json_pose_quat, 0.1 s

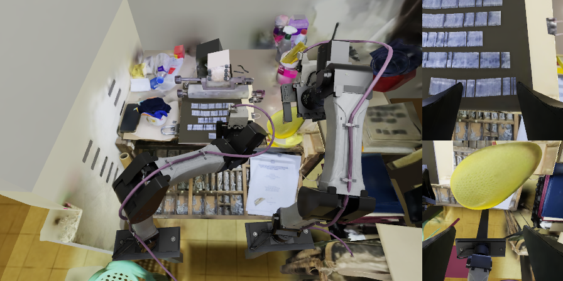R 273 -269 195, 47 0 -88, 2 -100 1, 87. L 331 -82 34, 89 0 -45, -3 -100 -4, 71. Camera -118 6 745, 51 -2 -86, -5 -100 -1
{"right": {"position": [0.273, -0.269, 0.195], "rotation": [0.001, 0.971, 0.009, 0.240], "gripper": 0.087}, "left": {"position": [0.331, -0.082, 0.034], "rotation": [0.011, -0.851, 0.022, -0.525], "gripper": 0.071}}

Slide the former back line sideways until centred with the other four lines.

{"right": {"rotation": [0.001, 0.970, 0.009, 0.241]}, "left": {"position": [0.330, -0.063, 0.006], "rotation": [0.040, -0.866, 0.041, -0.496]}}
